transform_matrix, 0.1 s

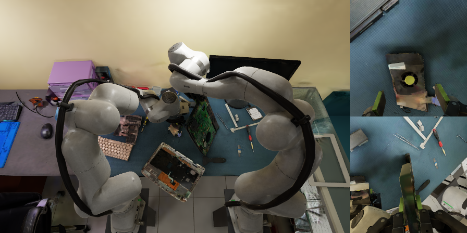R 464 -71 276, -19 -36 -91, -43 -81 41, 22. L 467 55 36, 11 -8 -99, -55 -84 1, 88. Camera -118 33 1178, 48 2 -88, 1 -100 -2
right matrix: 0.884 -0.428 -0.189 0.464 -0.468 -0.808 -0.359 -0.071 0.001 0.406 -0.914 0.276; gripper: 0.022
left matrix: 0.829 -0.548 0.112 0.467 -0.543 -0.836 -0.080 0.055 0.137 0.005 -0.991 0.036; gripper: 0.088

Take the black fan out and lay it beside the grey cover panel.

right matrix: 0.884 -0.427 -0.189 0.464 -0.467 -0.808 -0.360 -0.071 0.000 0.406 -0.914 0.276; gripper: 0.000
left matrix: 0.821 -0.559 0.115 0.470 -0.553 -0.829 -0.077 0.054 0.138 -0.001 -0.990 0.018
